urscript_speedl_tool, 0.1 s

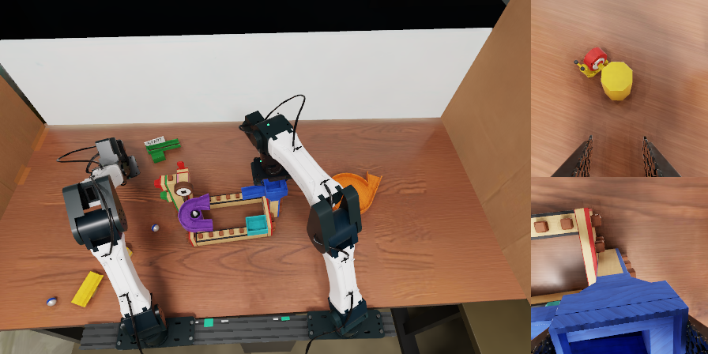R 26 778 517, 9 99 13, 99 -11 13, 65. L -489 913 657, -25 74 62, 93 1 37, 32. Camera 964, 0 83 56, 100 0 0

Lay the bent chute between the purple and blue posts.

speedl(in_tool([0.010, -0.005, -0.022, 0.12, 0.21, 0.04]), a=5) # right
rq_move(195) # right
speedl(in_tool([0.013, -0.001, -0.003, 0.00, 0.04, 0.00]), a=5) # left
rq_move(174) # left
